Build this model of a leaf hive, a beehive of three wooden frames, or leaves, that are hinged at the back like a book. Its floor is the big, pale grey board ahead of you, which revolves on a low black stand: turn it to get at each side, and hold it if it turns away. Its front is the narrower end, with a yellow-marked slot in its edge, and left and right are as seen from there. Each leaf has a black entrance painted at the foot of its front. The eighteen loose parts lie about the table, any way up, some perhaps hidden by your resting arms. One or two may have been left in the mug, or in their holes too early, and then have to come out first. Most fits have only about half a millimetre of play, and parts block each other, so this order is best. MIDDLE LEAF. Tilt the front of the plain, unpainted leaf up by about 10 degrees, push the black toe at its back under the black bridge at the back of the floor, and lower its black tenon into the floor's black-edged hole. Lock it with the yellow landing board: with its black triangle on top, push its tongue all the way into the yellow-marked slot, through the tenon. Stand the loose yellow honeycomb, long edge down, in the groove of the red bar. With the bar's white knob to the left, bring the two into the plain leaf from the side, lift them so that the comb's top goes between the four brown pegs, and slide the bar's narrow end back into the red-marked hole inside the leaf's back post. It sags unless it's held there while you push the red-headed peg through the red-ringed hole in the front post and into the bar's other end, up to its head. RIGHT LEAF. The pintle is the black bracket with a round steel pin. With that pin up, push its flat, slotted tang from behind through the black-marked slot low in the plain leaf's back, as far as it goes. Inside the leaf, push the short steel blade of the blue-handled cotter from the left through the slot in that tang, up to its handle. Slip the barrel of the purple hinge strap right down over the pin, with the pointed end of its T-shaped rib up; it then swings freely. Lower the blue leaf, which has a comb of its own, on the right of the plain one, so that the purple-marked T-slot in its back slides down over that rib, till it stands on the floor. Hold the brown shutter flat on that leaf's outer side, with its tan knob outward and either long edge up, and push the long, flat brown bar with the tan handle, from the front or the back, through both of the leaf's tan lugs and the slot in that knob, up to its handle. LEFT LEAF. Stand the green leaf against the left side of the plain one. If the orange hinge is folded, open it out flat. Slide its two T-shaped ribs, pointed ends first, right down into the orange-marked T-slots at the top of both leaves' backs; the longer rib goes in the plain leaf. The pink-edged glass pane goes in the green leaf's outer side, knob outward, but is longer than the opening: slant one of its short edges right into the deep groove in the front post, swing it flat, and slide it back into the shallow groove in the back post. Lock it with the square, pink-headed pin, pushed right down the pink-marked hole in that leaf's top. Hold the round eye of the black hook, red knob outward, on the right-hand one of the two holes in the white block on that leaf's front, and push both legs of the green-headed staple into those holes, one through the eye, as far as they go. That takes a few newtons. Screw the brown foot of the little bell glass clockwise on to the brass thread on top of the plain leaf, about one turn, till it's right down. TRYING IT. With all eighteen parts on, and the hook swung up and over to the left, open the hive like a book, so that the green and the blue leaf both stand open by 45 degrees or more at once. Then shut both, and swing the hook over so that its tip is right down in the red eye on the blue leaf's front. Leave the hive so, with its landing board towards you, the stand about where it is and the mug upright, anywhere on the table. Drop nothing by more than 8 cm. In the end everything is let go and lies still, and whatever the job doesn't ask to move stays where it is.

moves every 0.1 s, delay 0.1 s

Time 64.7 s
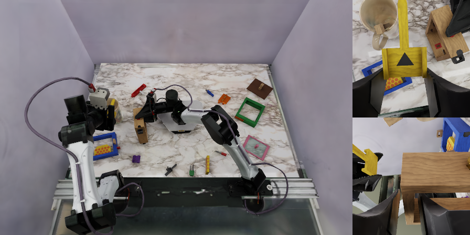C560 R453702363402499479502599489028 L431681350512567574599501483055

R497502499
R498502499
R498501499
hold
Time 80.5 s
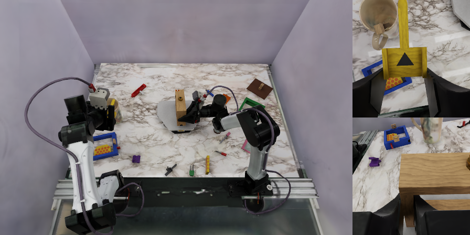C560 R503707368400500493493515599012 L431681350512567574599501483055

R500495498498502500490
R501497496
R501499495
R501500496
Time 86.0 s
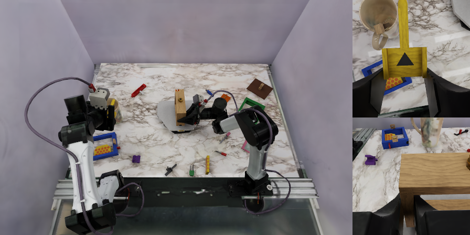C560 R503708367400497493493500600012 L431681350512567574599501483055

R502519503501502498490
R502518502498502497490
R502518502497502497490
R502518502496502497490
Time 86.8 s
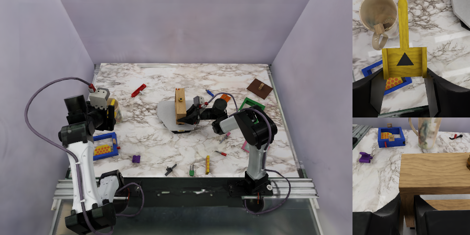C560 R503708367400496493493494600012 L431681350512567574599501483055

R502517501494502496490
R502517501493502496490
R502517501493502496490
R502515502491502496490
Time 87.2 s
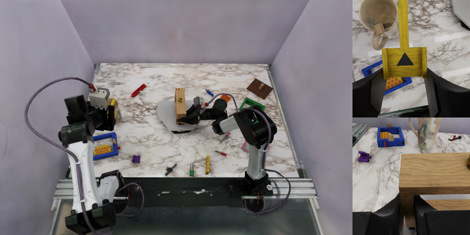C560 R503708367400496493493492599012 L431681350512567574599501483055

R502513503489502496490
R502511504488502496490
R502509505487502496490
R501508505485502496490
R501506505484501496490
R501504506484501496490
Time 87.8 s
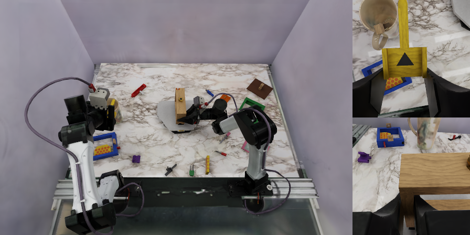C560 R503708368400496494494494600012 L431681350512567574599501483055

R501503506484501496490
R501501506484501496490
R501500505484500496490
R501498505485500497490
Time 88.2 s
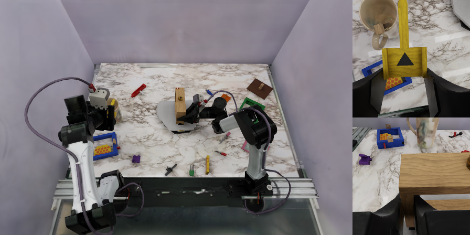C560 R502708369400497494494501600012 L431681350512567574599501483055

R501497505485500497490
R502495504486500497490
R502494503487500497490
R502494500488500498490
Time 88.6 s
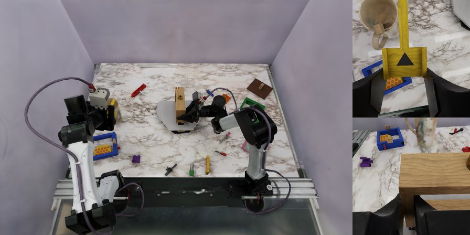C560 R502708370400498495495505600012 L431681350512567574599501483055

R502493497488500498490
R503493495488500498490
R503493493488500498490
R503493490488500498490
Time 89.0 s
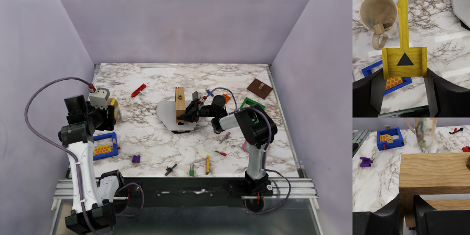C560 R502708370400498495495506600012 L431681350512567574599501483055

R503493488489499498490
R503493487489499498490
R503493486489499499490
R503493487489498499490
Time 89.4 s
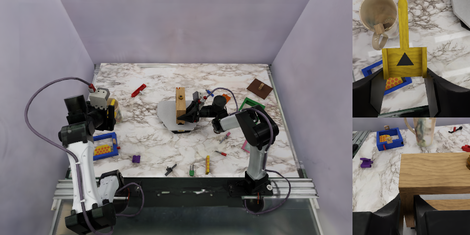C560 R503707370400498497497507600012 L431681350512567574599501483055

R502493488490498499490
R501493490490497499490
R501494490490497499490
R501493490490497499490
R501493490490497499490
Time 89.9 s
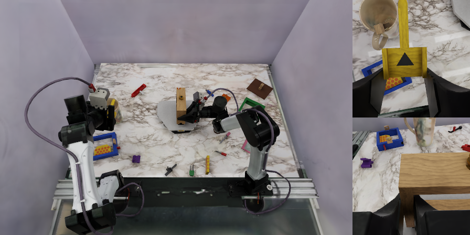C560 R503707369400498498498508600012 L431681350512567574599501483055

R501494490490498499490
R501496492492498499490
R500499494495498499490
R499501497497498499490
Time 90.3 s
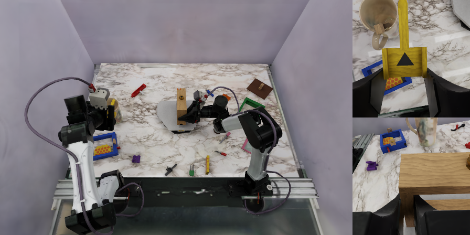C560 R504706367400500497497518598012 L431681350512567574599501483055

R499499499
R499497500503499501490
R499497500503499501490
R499497500503499501490
R499497500503499501490
R499497500503499501490
R499497500503499501490
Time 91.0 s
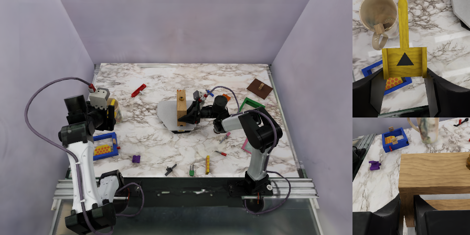C560 R504706367400500497497519598012 L431681350512567574599501483055

R499497500
R499497501
R499497502
R499497503
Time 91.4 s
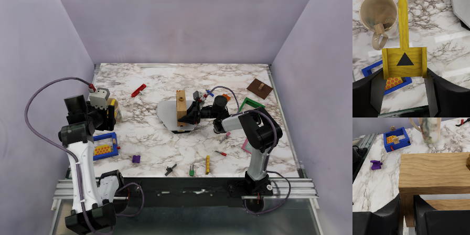C560 R504706366400500495495519598012 L431681350512567574599501483055

R499498503
R499497504
R499498504
R500498504
R500497506
R500495508
R500495508
R500496508
R501498506
